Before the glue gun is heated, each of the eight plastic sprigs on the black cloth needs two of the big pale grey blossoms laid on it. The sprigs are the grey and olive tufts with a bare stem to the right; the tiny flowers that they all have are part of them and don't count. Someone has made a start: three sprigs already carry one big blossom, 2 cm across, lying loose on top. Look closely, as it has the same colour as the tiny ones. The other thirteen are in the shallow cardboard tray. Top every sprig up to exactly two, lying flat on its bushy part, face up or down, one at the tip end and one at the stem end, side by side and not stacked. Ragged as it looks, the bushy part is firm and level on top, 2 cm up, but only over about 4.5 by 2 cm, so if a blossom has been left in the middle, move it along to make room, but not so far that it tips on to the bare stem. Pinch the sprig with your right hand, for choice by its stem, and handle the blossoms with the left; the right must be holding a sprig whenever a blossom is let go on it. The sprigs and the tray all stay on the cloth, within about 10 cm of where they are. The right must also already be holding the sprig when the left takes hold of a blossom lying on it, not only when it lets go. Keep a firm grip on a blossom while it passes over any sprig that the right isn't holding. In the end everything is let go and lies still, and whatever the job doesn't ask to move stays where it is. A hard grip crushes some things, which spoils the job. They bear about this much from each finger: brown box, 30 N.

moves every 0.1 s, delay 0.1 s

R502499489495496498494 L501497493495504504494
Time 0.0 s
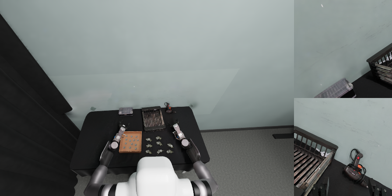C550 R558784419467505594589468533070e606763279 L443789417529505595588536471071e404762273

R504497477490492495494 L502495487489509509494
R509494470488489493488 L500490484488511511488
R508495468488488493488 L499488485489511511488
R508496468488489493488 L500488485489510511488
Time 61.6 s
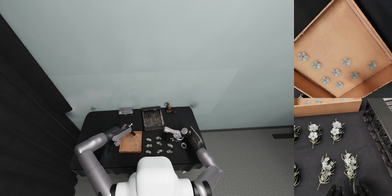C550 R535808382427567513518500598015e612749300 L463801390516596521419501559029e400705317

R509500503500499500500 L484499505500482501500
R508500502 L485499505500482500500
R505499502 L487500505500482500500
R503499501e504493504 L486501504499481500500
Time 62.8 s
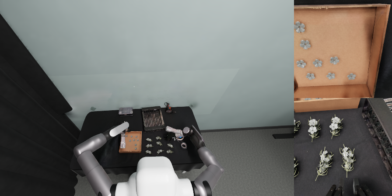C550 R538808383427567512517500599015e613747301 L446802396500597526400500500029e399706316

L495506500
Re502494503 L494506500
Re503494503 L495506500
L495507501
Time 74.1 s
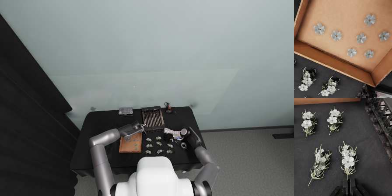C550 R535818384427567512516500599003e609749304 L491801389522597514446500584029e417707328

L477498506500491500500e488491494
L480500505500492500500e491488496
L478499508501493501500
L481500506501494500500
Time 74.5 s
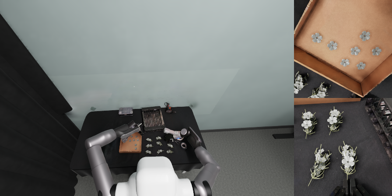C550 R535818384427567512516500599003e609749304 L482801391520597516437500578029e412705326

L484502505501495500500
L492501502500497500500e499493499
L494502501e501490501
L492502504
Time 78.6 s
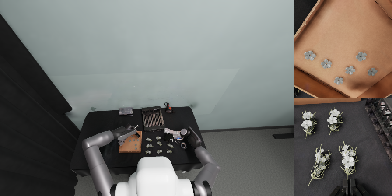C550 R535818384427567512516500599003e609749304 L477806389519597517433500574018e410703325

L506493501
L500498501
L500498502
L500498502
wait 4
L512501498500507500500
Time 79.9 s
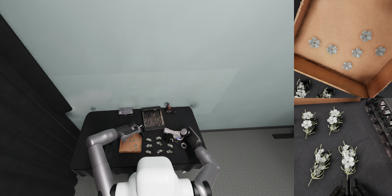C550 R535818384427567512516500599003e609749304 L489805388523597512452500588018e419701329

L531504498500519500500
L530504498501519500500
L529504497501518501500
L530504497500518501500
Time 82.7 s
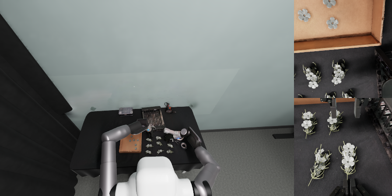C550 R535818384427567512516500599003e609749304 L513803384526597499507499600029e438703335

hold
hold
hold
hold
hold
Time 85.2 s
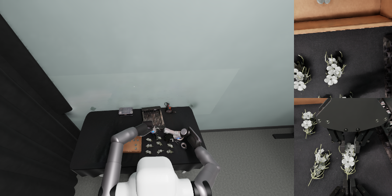C550 R535818384427567512516500599003e609749304 L524814385526597498507500600018e451713335

L505498497500500500494
L505499498500500500494
L503499499500500500504
hold
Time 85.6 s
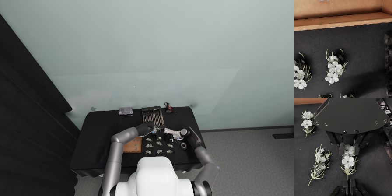C550 R535818384427567512516500599003e609749304 L525814385525597498507500600018e451713335

hold
L501500500500500499514
L501500500500500499512
L500500499499500500509
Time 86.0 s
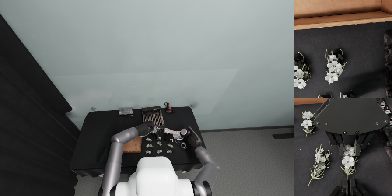C550 R535818384427567512516500599003e609749304 L525814385526597499507499600029e452713335

L500499500
hold
L500499499
L493488499
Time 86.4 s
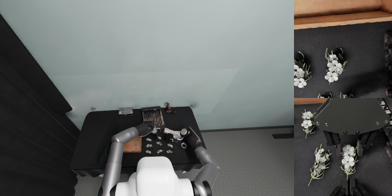C550 R535818384427567512516500599003e609749304 L525814385526597498507500600029e450711335

L486477500
L472472503
L464473500
L475484500
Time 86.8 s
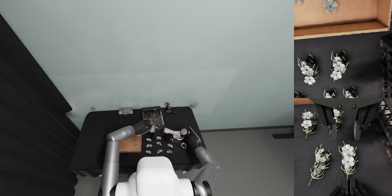C550 R535818384427567512516500599003e609749304 L516805383526597497508501600029e444706335

L491493501
hold
L499499502
L499499502
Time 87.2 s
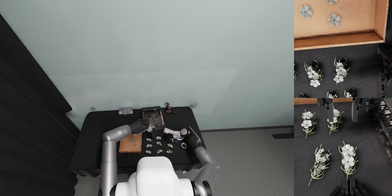C550 R535818384427567512516500599003e609749304 L514803383526597498507500600029e439704335

hold
hold
hold
R500500500500500500514 L485499499500503500505
R500500500500500500513 L470498497500506500505
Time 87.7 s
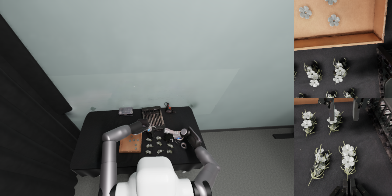C550 R535818384427567512516500599006e609749304 L513803383526597497509500600031e437703334

R500500500500500500509 L472499499501504500500
R500499500 L474498498501505500500
R500498500 L470498496500508500500
L471498499500505500500e488487496
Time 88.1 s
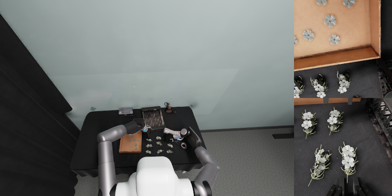C550 R535817384426567512516500599015e609749304 L501802382525597495518500598034e430700333

R504490500 L472498499500504500500e489487496
R506480499 L468498498500507501500
R507477495501504499500 L465499498500506501500
R506480490501508499500 L469498498500505500500
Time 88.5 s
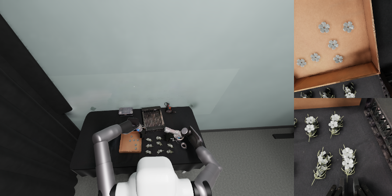C550 R536811384427567514518500598015e612747301 L489802381525597493526500597034e425696331

R505490482500509500500 L474498497500505500500
R503497478499508500500 L476499498500505500500
R502502478499507500500 L479500497500505500500
R502502480499506500500 L479500498500504500500
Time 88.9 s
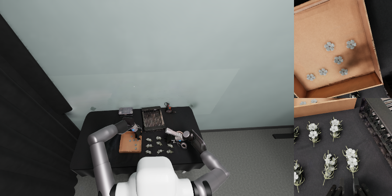C550 R537807377429566523530500595015e619745292 L479801380524597491533500594034e420695329

R502503482499506499500 L482501498500503500500
R502503483500506499500 L484503499500503500500
R501503488 L491503499
R502503490499502500500 L492504500
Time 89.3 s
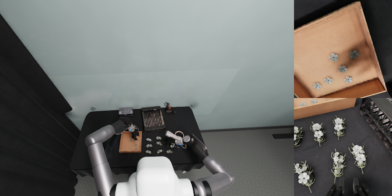C550 R538808372431567528537500593015e623744286 L474801379524597491537500593034e417695328

R502502492499503500500 L491505498
R502502492 L492504499
R501502492500502499500 L494505499
R501501493500503499500 L495506499
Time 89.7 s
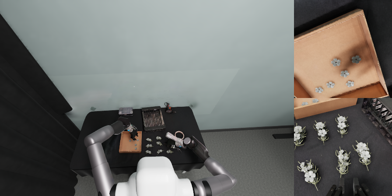C550 R538808370432567530540499591015e624743283 L471802379524597490537500593034e416696327

R501502492 L494506499
R502502493499503500500 L494505499
R502502493500503500500 L494506499
R501502493 L495505499
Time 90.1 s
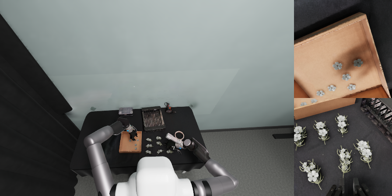C550 R538808367433567533544500590015e625742281 L469804379524597490537500593034e415696327

R501502496 L498503500
hold
hold
hold
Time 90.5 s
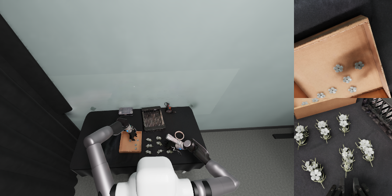C550 R538808366433567533544500590015e625742280 L469805379524597490537500593034e415698327

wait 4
R497505501 L496511501
R495510502 L491521503
R493513502 L490529502
R494512503 L492532501
R495511503 L496525499
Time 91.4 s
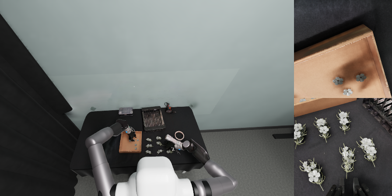C550 R536812367433567533544500590015e624744281 L465815380524597491537499593034e416702328

R496510502 L499517498
R497509502 L501508500
R497508501 L501505500
R498508501 L500503499500500500494
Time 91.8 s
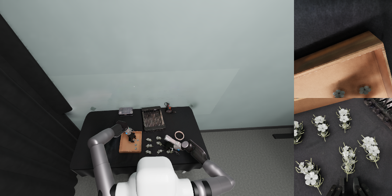C550 R535816367433567533544500590015e622746281 L465818380524597490537500593033e418706329

R498508501 L500503499500500500494
R499505501 L500503498500500500488
L499503497499500501488
L499502497499500501488
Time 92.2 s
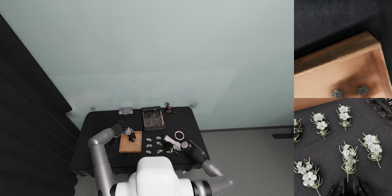C550 R535818367433567533544500590015e621747282 L465819381525597491537499593020e418706329

L499502497499500501489
L500493498500500500490
L501484497500500500494
R500500500500500500494 L506476500500500500494
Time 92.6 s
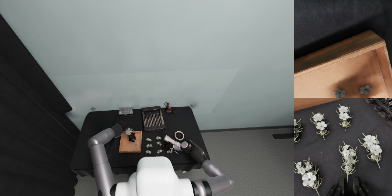C550 R535818368433567533544500590015e621748282 L465817379524597490537501593019e417704329

R500500500500500500494 L510475503501499500494
R500500500500500500492 L512478503501500499504
R500500500500500500494 L510482502
R500500500500500500495 L509486502
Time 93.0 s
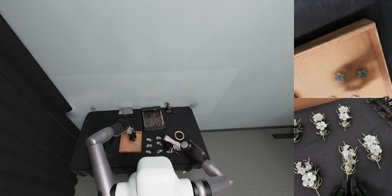C550 R535818368433567533544500590004e621748282 L468810378524597490537501593019e417700328

L509488502
L508490502
L508490502
R500500500500500500504 L508491501
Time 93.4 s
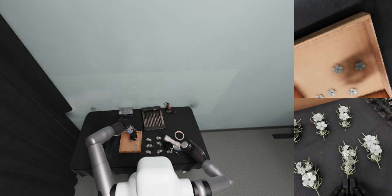C550 R535818368433567533544500590003e621748282 L471807378524597490537501593019e417698328

L508491502
L507492502
L505493502
R500499500 L503495502
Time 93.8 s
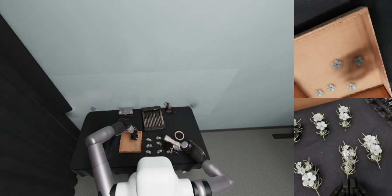C550 R535818368433567533544500590003e621748282 L472805378524597490537501593019e417697328

L503496502
L502497503
L502497503
L502497502
L502498501
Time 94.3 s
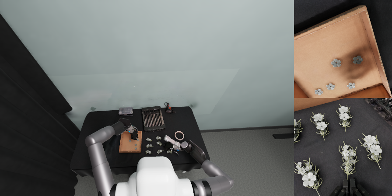C550 R535818368433567533544500590003e621748282 L473805378524597490537500593019e417697328

hold
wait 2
L513501498
L525502495
L535503492500502500500
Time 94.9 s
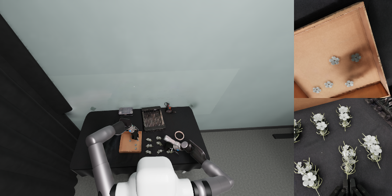C550 R535818368433567533544500590003e621747282 L478804378524597491536500593019e420697329

L536505491500503500500
L538504492
L537504492500502500500
L537504492500502500500e526501507
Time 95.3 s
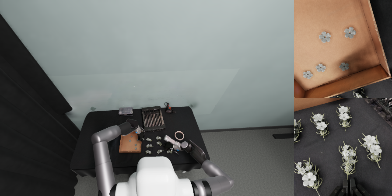C550 R535818368433567533544500590003e621747282 L492806375524597490539500592019e427698332

L537505493500502500500e527502506
L520504496
L521503497500501500500
L528503496500501500500
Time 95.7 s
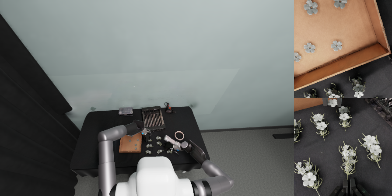C550 R535818368433567533544500590003e621747282 L503807374523597490541500591019e436699334

L538504492500503500500
L523503495
L522503495
L528504495
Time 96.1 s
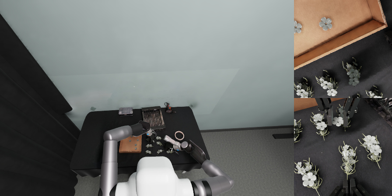C550 R535818368433567533544500590003e621747282 L514808372523597490543500590019e444701335

L538504491499502499500
L523503495
L519507496
L524510495
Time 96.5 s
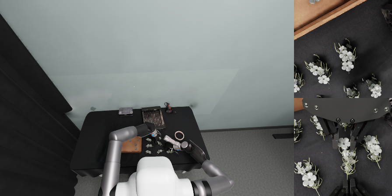C550 R535818368433567533544500590003e621747282 L525809370523597489544500590019e451704335

L521512493
L511512496
L502508501
L500505500
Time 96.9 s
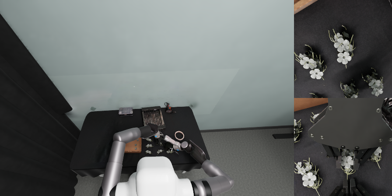C550 R535818368433567533544500590003e621747282 L531813368524596488544500590019e456707335

L499502501
L499502501
L499502501501500500514
L499503500501500501512
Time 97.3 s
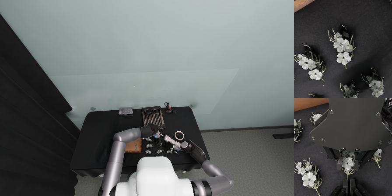C550 R535818368433567533544500590003e621747282 L531813368524596489544500590021e456708335

L498502500500500501509
hold
L499500501
L499499500
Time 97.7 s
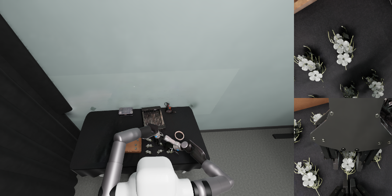C550 R535818368433567533544500590003e621747282 L531814368523597489544500590030e455707335

L493488502
L486477504
L474472509
L466474508
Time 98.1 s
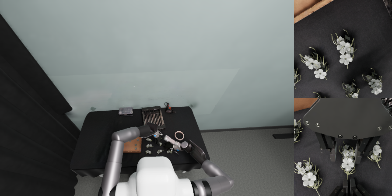C550 R535818368433567533544500590003e621747282 L526807369523597489545500589030e452703335

L476484506
L491493503
hold
hold
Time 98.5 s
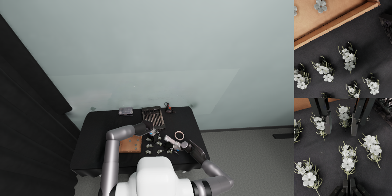C550 R535818368433567533544500590003e621747282 L520804370523597489544500590030e445699335

hold
L485498503500500500505
L470498504500500500505
L469499506
L471498505
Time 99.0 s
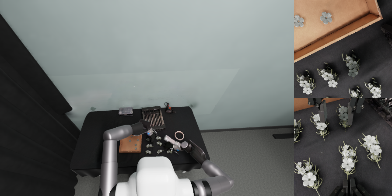C550 R535818368433567533544500590003e621747282 L512803371523597489544500590034e440697334

L468498504
L461498506
L474499504
L475498504
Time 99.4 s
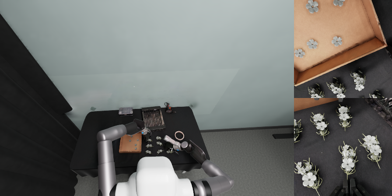C550 R535818368433567533544500590003e621747282 L500802372523597489544500590034e431695333

L470498504
L466498506
L467498505
L465498504
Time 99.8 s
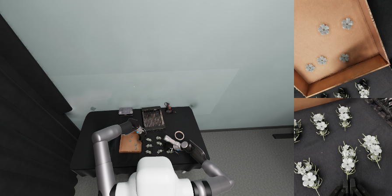C550 R535818368433567533544500590003e621747282 L488802373523597489545500589034e425694331

L475499504
L477499503
L474498503
L469499505
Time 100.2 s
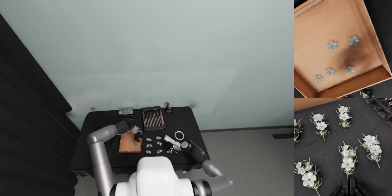C550 R535818368433567533544500590003e621747282 L478801374523597488545500589034e420693328

L473499505
L476499505
L477500504
L480501504
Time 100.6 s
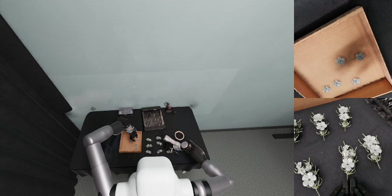C550 R535818368433567533544500590003e621747282 L468801375523597488545500589034e415693326

L482502504
L489502502
L490504501
L491505501
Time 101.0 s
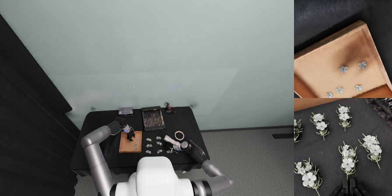C550 R535818368433567533544500590003e621747282 L464802376523597489545500589034e413693325

L491504501
L493504501
L493505501
L493506501
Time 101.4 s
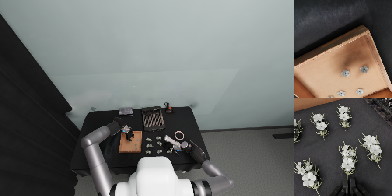C550 R535818368433567533544500590003e621747282 L461803376523597489545500589034e412694325

L493506501
L493506502
L495504501
L497502501
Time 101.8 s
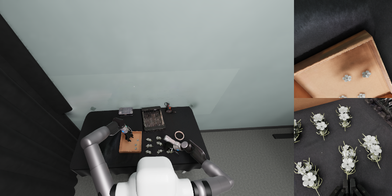C550 R535818368433567533544500590003e621747282 L459805377523597489545500590034e412695325

hold
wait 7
L496511502
L492522504
L491530503
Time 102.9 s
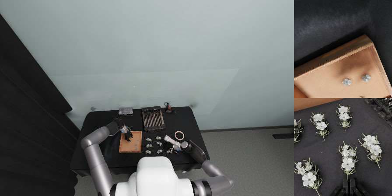C550 R535818368433567533544500590003e621747282 L457809378523597489544499590034e412698326

L494531502
L497524500
L500516499
L502508500
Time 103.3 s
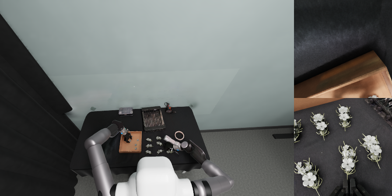C550 R535818368433567533544500590003e621747282 L454818378523597489544500590034e414704327

L502504500
L502503499500500500494
L502503499500500500494
L501503499500500500488
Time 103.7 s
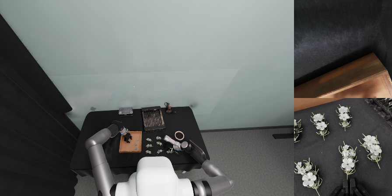C550 R535818368433567533544500590003e621747282 L455819379523597490544499590029e415705327

L501503497499500500488
L500502497499501500488
L500502497499501500489
L501493497499500501490
